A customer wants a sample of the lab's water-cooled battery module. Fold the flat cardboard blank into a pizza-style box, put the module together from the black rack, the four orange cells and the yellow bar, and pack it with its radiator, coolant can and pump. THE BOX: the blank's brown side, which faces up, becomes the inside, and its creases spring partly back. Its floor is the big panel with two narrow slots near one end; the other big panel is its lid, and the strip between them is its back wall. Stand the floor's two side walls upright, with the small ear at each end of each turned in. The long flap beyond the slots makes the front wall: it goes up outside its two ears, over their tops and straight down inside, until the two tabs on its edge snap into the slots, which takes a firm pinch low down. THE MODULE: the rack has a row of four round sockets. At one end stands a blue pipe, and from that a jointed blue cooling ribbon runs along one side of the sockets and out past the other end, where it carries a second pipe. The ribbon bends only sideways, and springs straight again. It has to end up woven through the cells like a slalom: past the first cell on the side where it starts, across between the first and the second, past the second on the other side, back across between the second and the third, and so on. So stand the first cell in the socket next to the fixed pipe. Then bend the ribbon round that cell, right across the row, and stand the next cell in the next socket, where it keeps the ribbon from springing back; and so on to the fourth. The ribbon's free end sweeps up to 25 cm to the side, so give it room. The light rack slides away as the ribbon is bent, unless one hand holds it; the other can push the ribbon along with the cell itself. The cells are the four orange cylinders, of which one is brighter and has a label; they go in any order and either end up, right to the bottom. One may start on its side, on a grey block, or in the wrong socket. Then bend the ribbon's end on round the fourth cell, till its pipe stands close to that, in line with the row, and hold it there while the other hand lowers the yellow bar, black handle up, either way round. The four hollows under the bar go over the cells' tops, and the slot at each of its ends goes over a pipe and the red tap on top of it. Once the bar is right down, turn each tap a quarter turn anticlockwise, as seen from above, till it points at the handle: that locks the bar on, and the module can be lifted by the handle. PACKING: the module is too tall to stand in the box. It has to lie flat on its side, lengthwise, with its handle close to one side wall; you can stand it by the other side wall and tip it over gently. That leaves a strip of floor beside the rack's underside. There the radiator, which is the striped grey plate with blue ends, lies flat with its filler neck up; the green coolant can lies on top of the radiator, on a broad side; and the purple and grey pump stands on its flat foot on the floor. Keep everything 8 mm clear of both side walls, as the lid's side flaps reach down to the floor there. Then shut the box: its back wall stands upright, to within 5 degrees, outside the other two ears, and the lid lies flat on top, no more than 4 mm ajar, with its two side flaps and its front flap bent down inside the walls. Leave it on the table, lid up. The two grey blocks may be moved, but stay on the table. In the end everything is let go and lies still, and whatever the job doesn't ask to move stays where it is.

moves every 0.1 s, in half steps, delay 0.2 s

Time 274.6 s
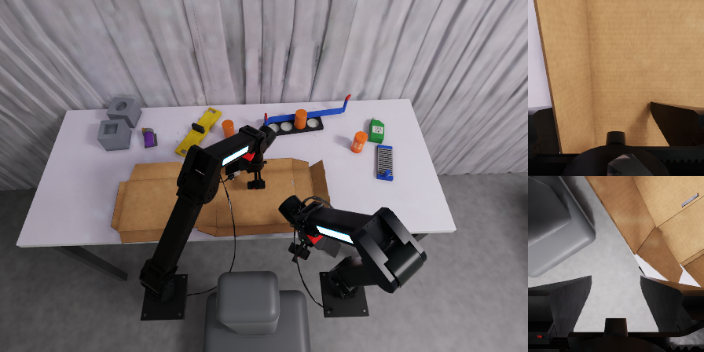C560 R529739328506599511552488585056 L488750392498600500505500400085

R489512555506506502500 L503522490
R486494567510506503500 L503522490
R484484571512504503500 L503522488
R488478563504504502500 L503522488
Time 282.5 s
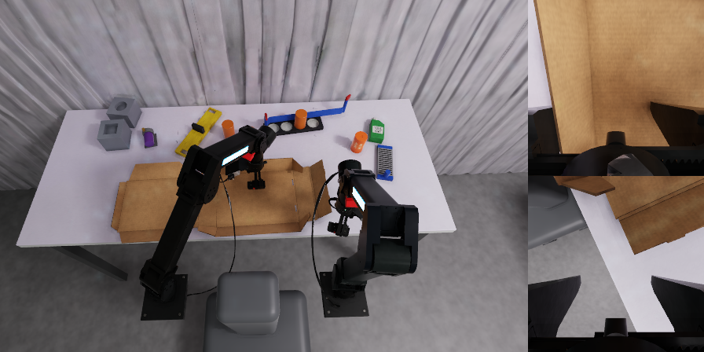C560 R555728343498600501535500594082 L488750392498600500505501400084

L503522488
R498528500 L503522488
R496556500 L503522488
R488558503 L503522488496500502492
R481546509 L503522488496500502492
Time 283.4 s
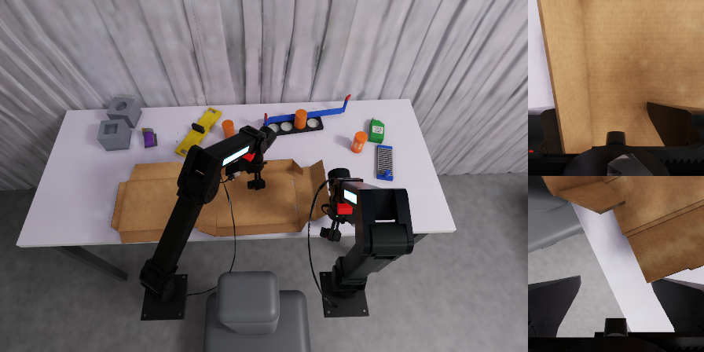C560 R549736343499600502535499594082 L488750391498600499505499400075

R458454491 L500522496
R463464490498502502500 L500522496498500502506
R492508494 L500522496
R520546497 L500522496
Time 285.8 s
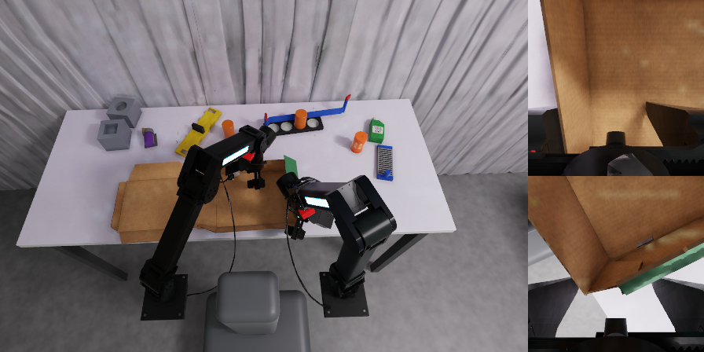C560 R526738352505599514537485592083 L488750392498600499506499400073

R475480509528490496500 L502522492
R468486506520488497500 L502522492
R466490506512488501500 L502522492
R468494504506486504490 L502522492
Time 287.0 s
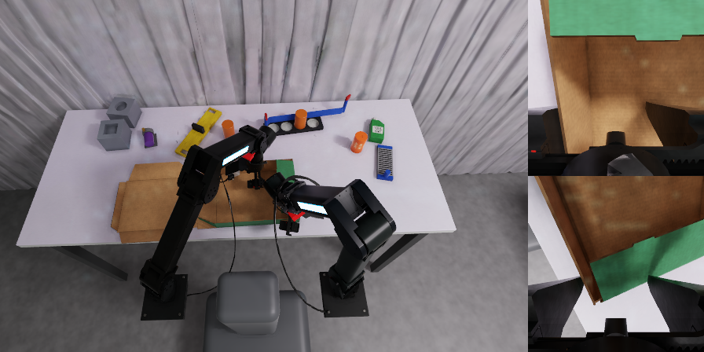C560 R519734354509595531519467593073 L488750392498600499506499400073

R468506492493490514500 L502522492
R468506492493490514500 L502522492
R468506492493490514500 L502522492
R468506492493490514500 L502522492
R468506492493492514500 L502522492
R468506492493492514500 L502522492
R473504486487478513500 L502520492
R479504483479464513500 L500520494
R485504477475454511500 L500520494
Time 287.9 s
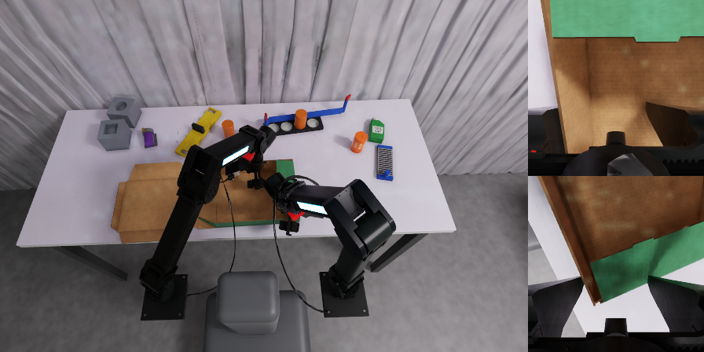C560 R519734354508595531516468593073 L488750392498600499506499400073

R494504472474452506500 L500520494
R498506468474452502500 L498520496
R502506468476454501500 L498520496
R508506470478454499505 L498518498
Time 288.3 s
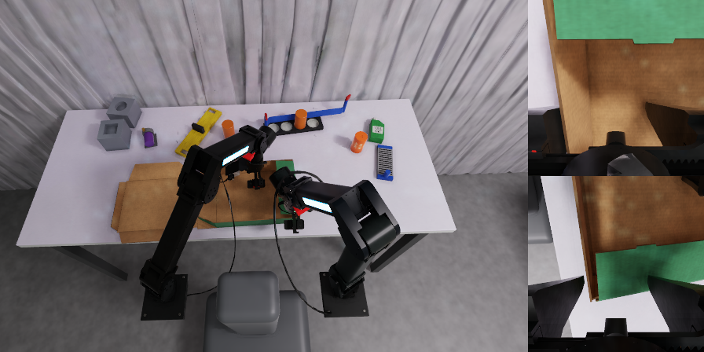C560 R518733354499597523496477597073 L488750392498600499506499400073

R514506475482456497505 L496518498
R515506479486456497500 L496518498
R517504483488454495500 L498518500
R517506483490454495500 L498518500
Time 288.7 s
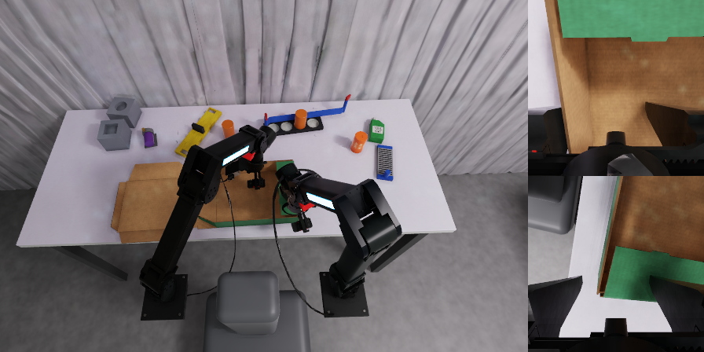C560 R519733351494599513470486594077 L488750392498600499505499400072

R517506485490454495500 L496518500
R517506489492454496506 L498516500500500502514
R517506491492454496506 L496518500
R514506495494454496500 L496518498500500502494
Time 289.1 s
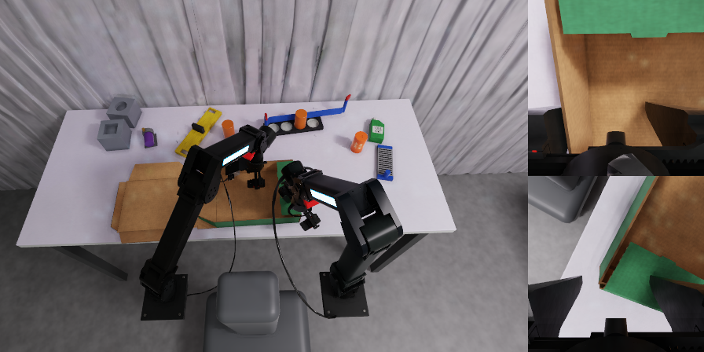C560 R521733351492599508446489583079 L488750392498600498505499400074

R512504501494454496500 L496518492498500504489
R512504505496456496500 L496518494498500504493
R509504509496456498500 L494518500
R509504513498456498500 L494516500
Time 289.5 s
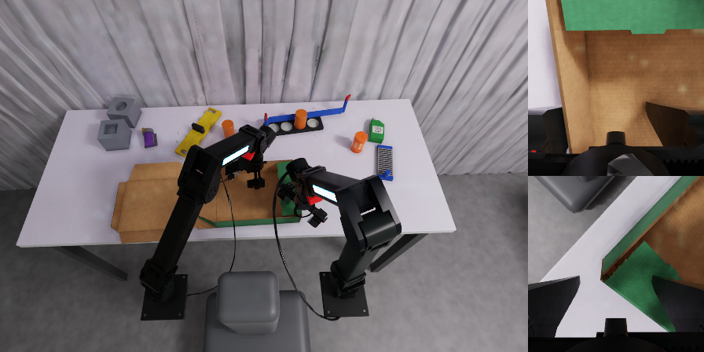C560 R523734351492600504423492563083 L488750392498600498505498400072

R509504515498454498500 L496516500
R507504518500454498500 L496518500
R505504522500454498500 L496518500
R500504526500456498488 L494516500
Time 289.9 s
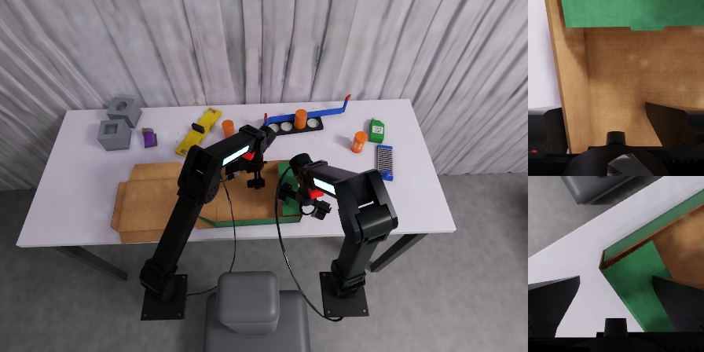C560 R524734354492600501410492544083 L488750392498600498505498400072

R496504528500456500488 L494516500
R494506532502456500484 L496518500
R492506534502456500490 L496518500
R492510536500464494487 L496518500
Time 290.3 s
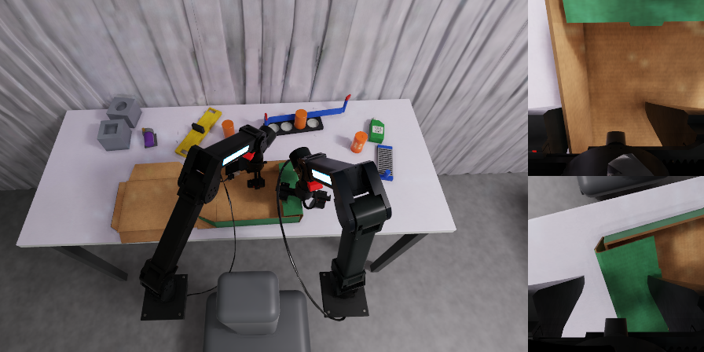C560 R523735358491600498402492518070 L488750392498600498505498400072

R492514538501474490491 L496518500
R494524538501486484486 L494516500
R498530540503494482490 L494516500
R504532536503498486485 L496518500
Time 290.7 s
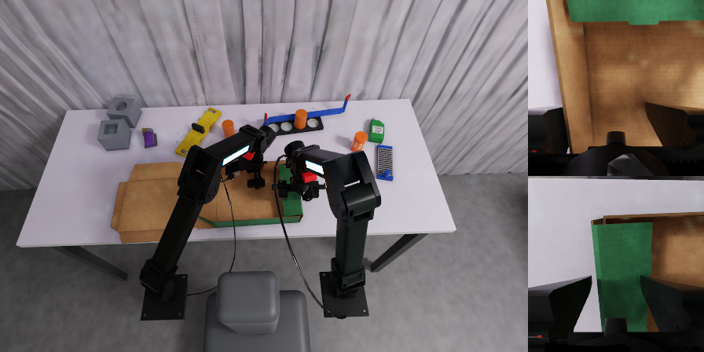C560 R520737364494600496400494498053 L488750392498600498505498400072

R510530533505500490489 L496518500
R510526531504500494494 L496518500
R509516525504500496500 L496516500
R509514519504500496484 L496518500
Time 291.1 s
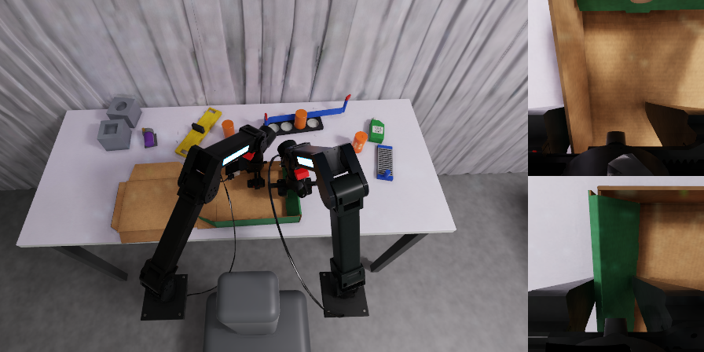C560 R519742369500600495400500495037 L488750392498600498505498400072

R513514517504500498484 L494518500
R509516519504500500491 L494516500
R507516518 L496518500
R509516517 L496518500
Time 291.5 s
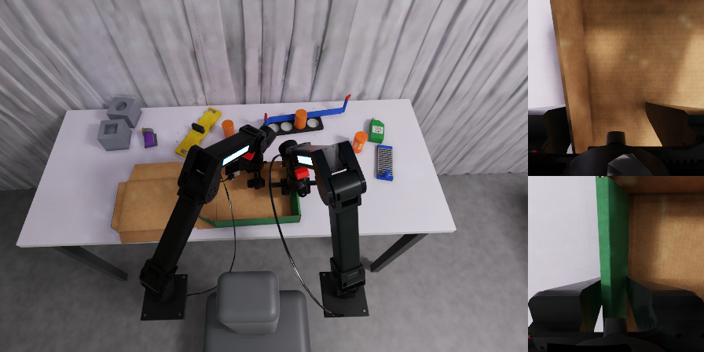C560 R521745370501600495400501496022 L488750392498600498505498400072

R509512513502500498489 L496516500
R509510511502500498489 L496516500
R507506510502500498485 L494518500
R507506510504500498487 L494518500
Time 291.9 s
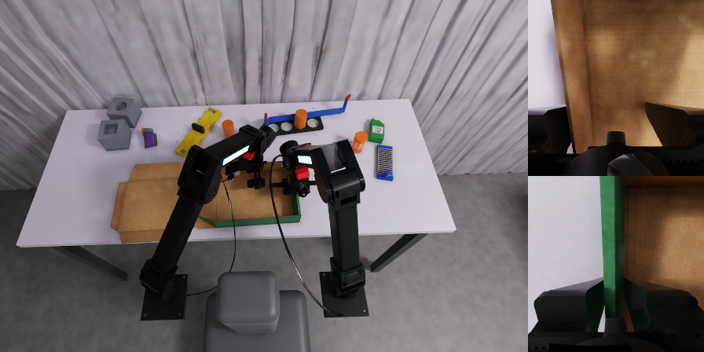C560 R521747372501600496400501495015 L488750392498600498505498400072

R501506510504500500494 L496518500
R501506510504500500493 L496516500
R501506510504500500493 L494516500
R501506510 L494518500
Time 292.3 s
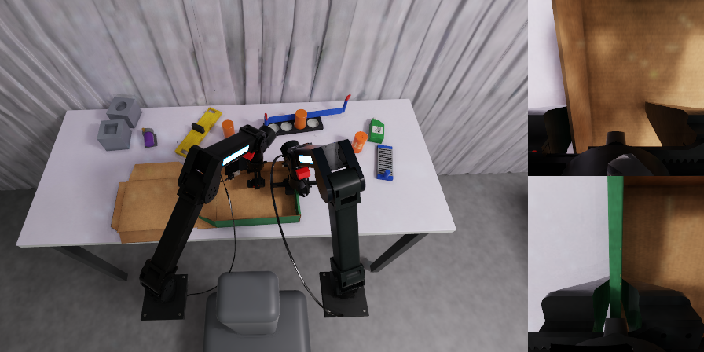C560 R522747372502600495400502495008 L488750392498600498505498400072

R501506510 L494518500
R501506510 L496516500
R501506510 L496518500
R501506510 L494518500
R501506510 L494516500
R501506510 L496518500
R501506510 L496518500
R501506510 L494516500
R502500506504502500514 L498494500500500502510
R500496504504502500510 L500470498500500500510
R504472500502500500521 L486434495498500500508
R504444498500500500515 L476400499
R512412497500500500522 L470390504504502496500
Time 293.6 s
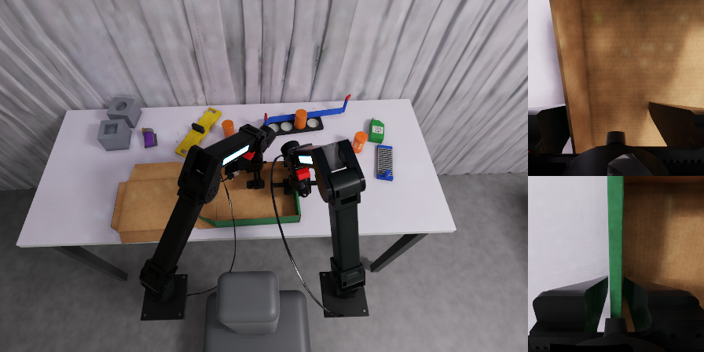C560 R522747372502600497400502496021 L487748391497600497505497400081

R518394497500500500515 L464400504504506498500
R532406506502498500512 L475436509508514502500
R541428511502498500506 L487462513514522505500
R536456508502498498500 L495480514514520503500
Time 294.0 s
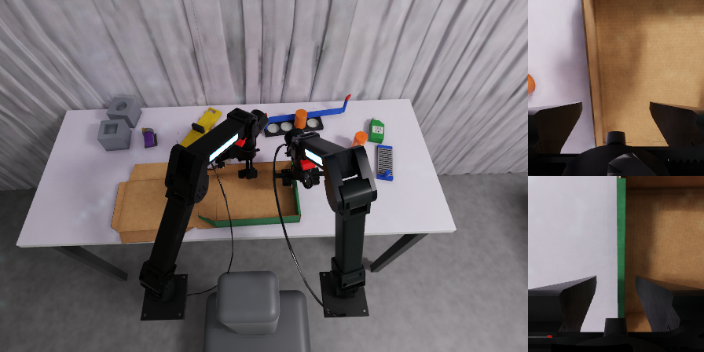C560 R525730373501600500400501496046 L482730392497600500503500400083

R520478533514496501500 L501484520516524501500
R506494560526492504500 L500486526520528503500
R504496560526494504500 L503488524518522503500
R504500562528494504506 L504486526518524501500
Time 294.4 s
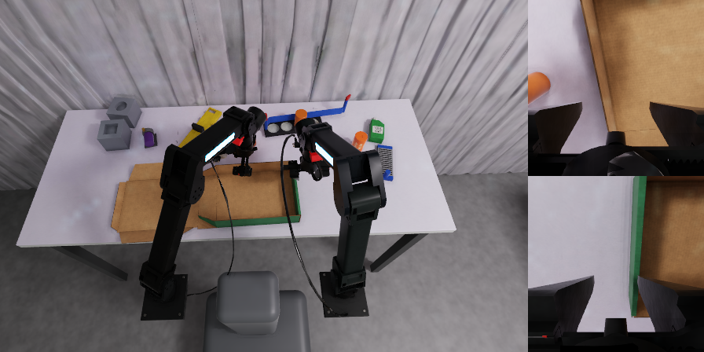C560 R530723378501600505400501496050 L480727394495600507489507401083

R504504570532494504506 L502486528520528501500
R502502562526496504500 L503486524518524501500
R502500566528496504500 L502484526520524503500
R503502574532494504500 L502484528522528503500
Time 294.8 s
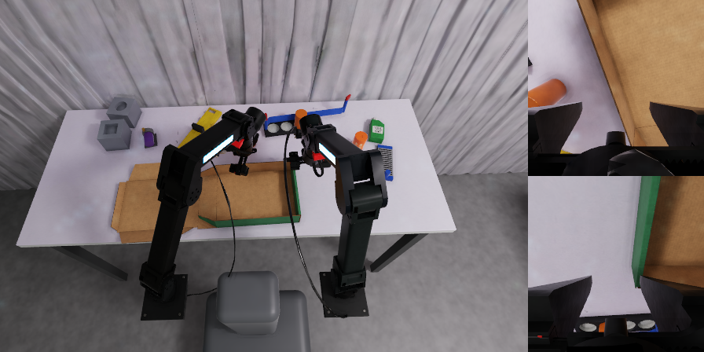C560 R531724389498597523400499493055 L480726398494598517473515405083

R502500562528494504500 L502484528520522501500
R500500564530494504506 L504482530520524501500
R499500574534494506506 L502482530522528503500
R500500564528494506500 L500484528520522501500
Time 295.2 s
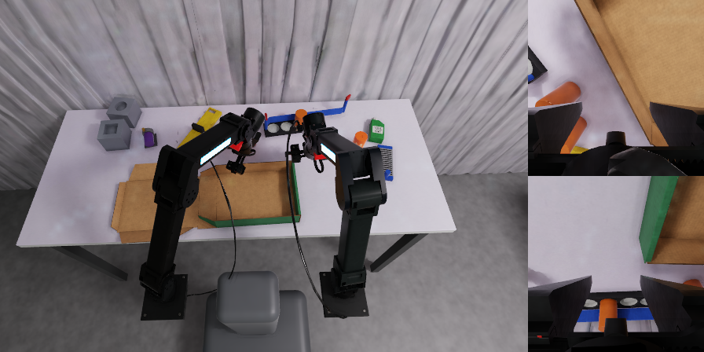C560 R532725400496592539400499491057 L480726401495596527458523412083

R500496566528494506500 L502482530522522501500
R497498574534492506500 L502482532524528501500
R498496564530494504500 L504480528520524501500
R498492566530494504505 L504478532522524501500
